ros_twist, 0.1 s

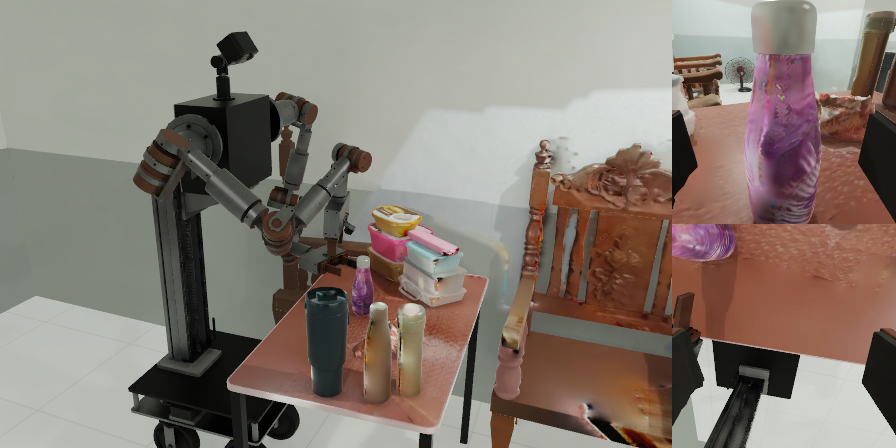R 389 -161 295, -9 9 -99, 13 -99 -11, 72. L 358 25 139, 93 -36 -2, -36 -93 1, 72. Camera 949 -1673 949, -32 88 -34, 94 35 0

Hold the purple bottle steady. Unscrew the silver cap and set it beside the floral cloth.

right_twist: {linear: {x: 0.051, y: 0.252, z: -0.057}, angular: {x: -0.04, y: -0.05, z: 0.10}}
right_gripper: {position: 0.072}
left_twist: {linear: {x: 0.000, y: 0.000, z: 0.000}, angular: {x: 0.00, y: 0.00, z: 0.00}}
left_gripper: {position: 0.072}
